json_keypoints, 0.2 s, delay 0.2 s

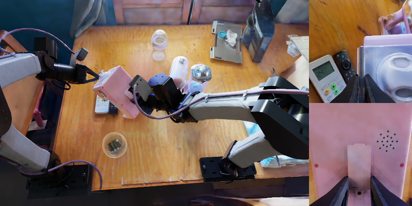R 257 28 118, 46 68 -58, 83 -56 0, 25. L 349 181 133, 23 -77 -59, -42 -63 66, 7. Camera -78 -3 716, 46 -6 -89, -6 -100 4
{"right": {"points": [202.2, -53.7, 187.0, 238.5, 40.1, 117.9, 275.8, 15.0, 118.0]}, "left": {"points": [321.8, 273.6, 204.3, 343.6, 172.5, 142.0, 355.0, 189.7, 124.0]}}

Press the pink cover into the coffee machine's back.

{"right": {"points": [202.9, -53.0, 185.4, 240.5, 40.1, 116.5, 275.3, 16.7, 116.6]}, "left": {"points": [321.8, 273.6, 204.3, 345.1, 174.8, 139.5, 353.5, 187.4, 126.4]}}
